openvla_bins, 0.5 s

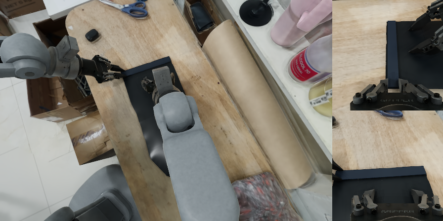R -39 -132 658, -19 -47 86, 96 -27 7, 70. L -157 -139 656, 60 -4 80, 35 91 -21, 21. Camera 622, 0 -23 -97

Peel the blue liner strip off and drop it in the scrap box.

128 127 127 128 128 128 175 128 123 104 127 128 127 36
